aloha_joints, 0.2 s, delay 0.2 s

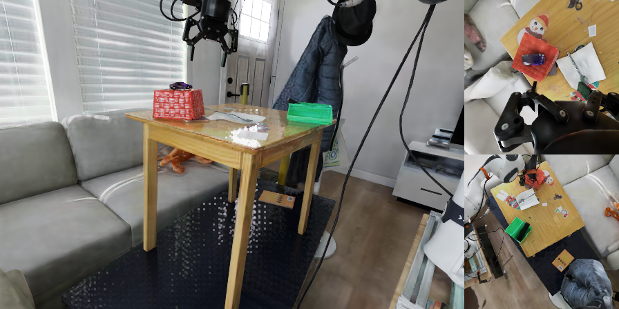R joints -11 19 36 -82 -13 106 -126, 651 215 165, 16 4 -99, -46 -88 -11, 88. Camera 79 701 146, 64 -70 -32, -72 -69 7
[-0.194, 0.327, 0.634, -1.437, -0.222, 1.850, -2.193, 1.00]

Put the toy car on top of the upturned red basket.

[-0.228, 0.262, 0.649, -1.500, -0.173, 1.869, -2.232, 1.00]
